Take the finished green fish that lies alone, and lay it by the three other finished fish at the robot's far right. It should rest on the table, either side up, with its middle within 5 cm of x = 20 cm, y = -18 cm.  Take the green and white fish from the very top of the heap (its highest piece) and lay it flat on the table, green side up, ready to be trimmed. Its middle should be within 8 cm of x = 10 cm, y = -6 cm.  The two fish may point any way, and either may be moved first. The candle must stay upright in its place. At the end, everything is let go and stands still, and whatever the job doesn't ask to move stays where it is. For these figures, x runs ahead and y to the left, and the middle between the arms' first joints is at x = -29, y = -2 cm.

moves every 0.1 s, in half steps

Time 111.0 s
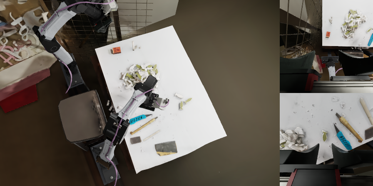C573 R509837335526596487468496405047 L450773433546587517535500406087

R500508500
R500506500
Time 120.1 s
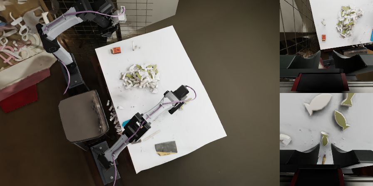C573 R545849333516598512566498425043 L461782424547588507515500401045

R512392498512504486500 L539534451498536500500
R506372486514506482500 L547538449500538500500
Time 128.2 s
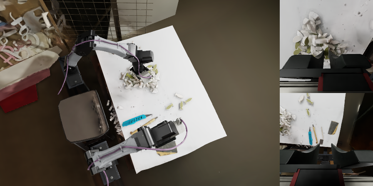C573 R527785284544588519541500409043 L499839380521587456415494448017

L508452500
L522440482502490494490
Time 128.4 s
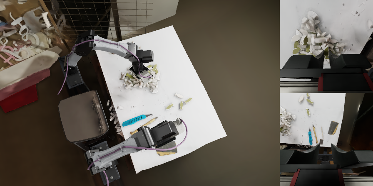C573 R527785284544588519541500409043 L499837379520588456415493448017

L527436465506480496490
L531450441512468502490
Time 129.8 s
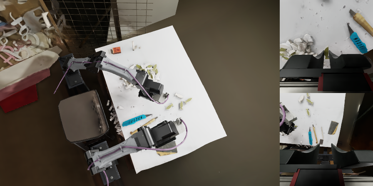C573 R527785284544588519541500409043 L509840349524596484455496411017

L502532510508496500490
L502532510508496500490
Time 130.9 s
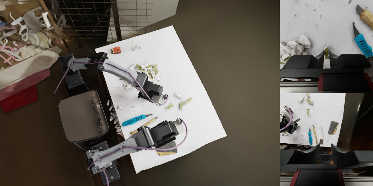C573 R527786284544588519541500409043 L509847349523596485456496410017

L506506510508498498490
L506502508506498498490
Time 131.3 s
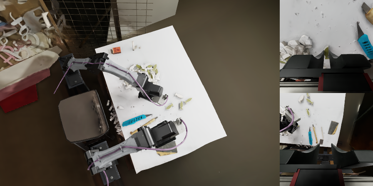C573 R527786284544588519541500409043 L509848350523596488456499410017

L504494500
L504494498
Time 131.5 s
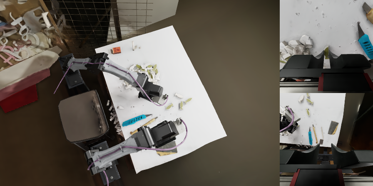C573 R527786284544588519541500409043 L509848351524596488457500410017

L504494498
hold
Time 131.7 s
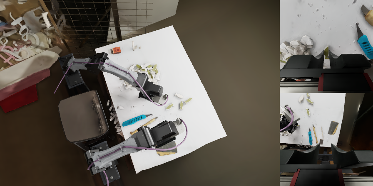C573 R527786284544588519541500409043 L510847351524596488457500410017

hold
hold
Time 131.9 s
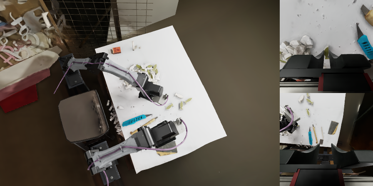C573 R527786284544588519541500409043 L509847351524596488457500410017

L500500500500500500527
L500498500500500500527
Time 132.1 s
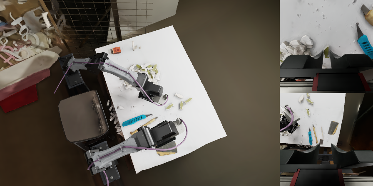C573 R527786284544588519541500409043 L509847351524596488457500410033

L498488500500500500519
L498476500
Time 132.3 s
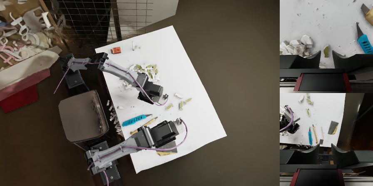C573 R527786284544588519541500409043 L509847351523597488457500410043

L494450504
L492426506
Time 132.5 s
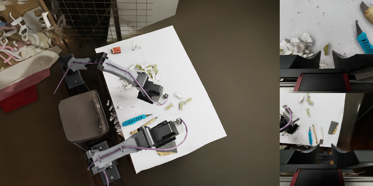C573 R527786284544588519541500409043 L508845351521597489457499410043

L484408522498494492500
L481392536496488486500
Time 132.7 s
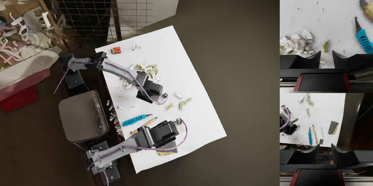C573 R527786284544588519541500409043 L506841352520597490457499410043

L461380563496478482500
L448380585498470482500
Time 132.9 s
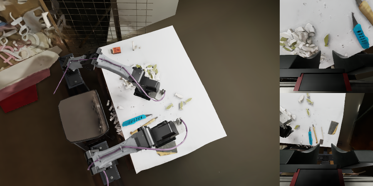C573 R527786284544588519541500409043 L502833355523597490461500408043

L448396597498466482500
L452414595500466484500
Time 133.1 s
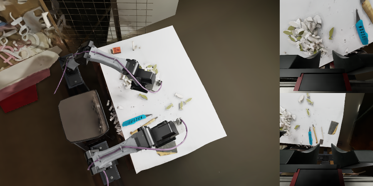C573 R527786284544588519541500409043 L498826363528596491469501405043

L461438573500474488500
L471456553500482490500
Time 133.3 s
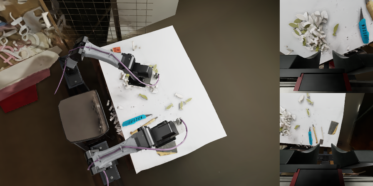C573 R527786284544588519541500409043 L495822367530595493475501403043

L483472532500488494500
L488480522500492494500
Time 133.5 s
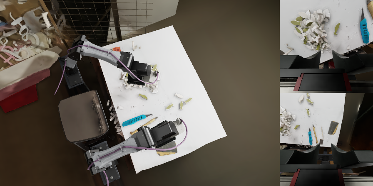C573 R527786284544588519541500409043 L494821369531595494477501403043

L492482518500494494500
L492480518500496494500
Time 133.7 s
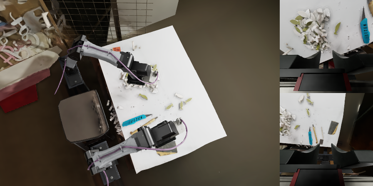C573 R527786284544588519541500409043 L494821369530595494477501403043

L494478516500496494500
L494478516500496494500
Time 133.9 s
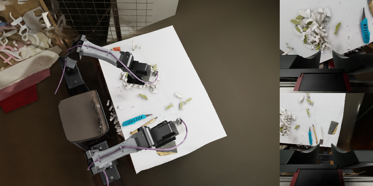C573 R527786284544588519541500409043 L494821369531595494478502403043

L496480514500496494500
L496488508
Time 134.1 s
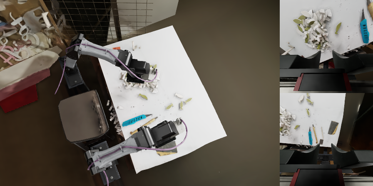C573 R527786284544588519541500409043 L494818371533594495479502402043

L498498504
hold
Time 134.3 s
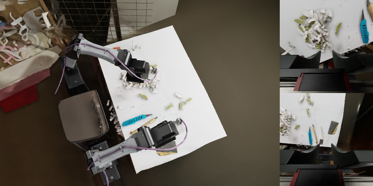C573 R527786284544588519541500409043 L493818371534594495479502402043

hold
hold
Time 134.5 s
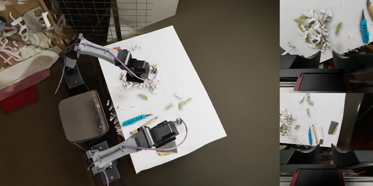C573 R527786284544588519541500409043 L493818371534594495479502402043

hold
hold
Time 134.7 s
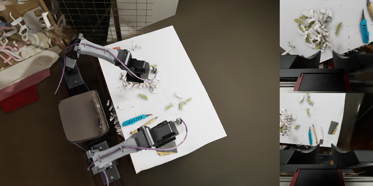C573 R527786284544588519541500409043 L493818371534594495479502402043

hold
hold
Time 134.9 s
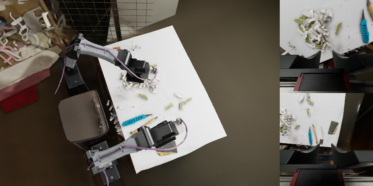C573 R527786284544588519541500409043 L493818371534594495479502402043

hold
hold
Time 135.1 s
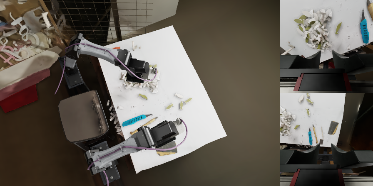C573 R527786284544588519541500409043 L493818371534594495479502402043

hold
hold
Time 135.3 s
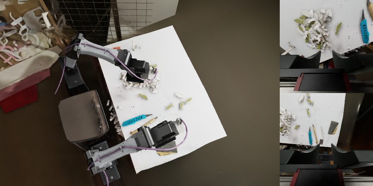C573 R527786284544588519541500409043 L493818371534594495479502402043

hold
hold
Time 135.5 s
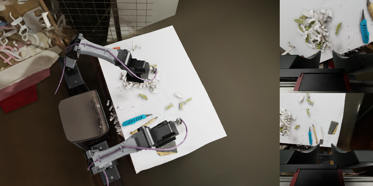C573 R527786284544588519541500409043 L493818371534594495479502402043

done
